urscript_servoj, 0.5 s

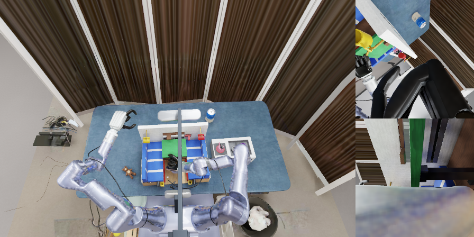R joints 70 -87 38 -113 42 50 59, 362 50 177, 87 49 -1, 0 -2 -100, 10, tips -16 97 115, -32 108 141, -31 77 88, -46 80 76, -61 81 63. L joints -50 -52 0 -92 70 74 -28, 504 232 377, 20 -87 -45, 78 -13 61, 52, tips 22 87 123, 42 131 141, 32 81 73, 48 82 65, 64 82 55. Camera -92 9 1389, 51 -2 -86, -3 -100 0
servoj([1.2220, -1.5112, 0.6545, -1.9803, 0.7259, 0.8651, 1.0229]) # right
rq_move(232) # right
set_thumb([-0.016, 0.097, 0.115]) # right
set_index([-0.032, 0.108, 0.141]) # right
set_middle([-0.031, 0.077, 0.088]) # right
set_ring([-0.046, 0.080, 0.076]) # right
set_little([-0.061, 0.081, 0.063]) # right
servoj([-0.8735, -0.9027, 0.0011, -1.6038, 1.2234, 1.2943, -0.4816]) # left
rq_move(130) # left
set_thumb([0.022, 0.087, 0.123]) # left
set_index([0.042, 0.131, 0.141]) # left
set_middle([0.032, 0.081, 0.073]) # left
set_ring([0.048, 0.082, 0.065]) # left
set_little([0.064, 0.082, 0.055]) # left

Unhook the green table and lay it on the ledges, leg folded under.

servoj([1.0905, -1.7090, 0.5553, -2.0263, 0.2988, 1.0241, 1.1158]) # right
rq_move(255) # right
set_index([-0.032, 0.107, 0.141]) # right
rq_move(124) # left
set_thumb([0.021, 0.088, 0.122]) # left
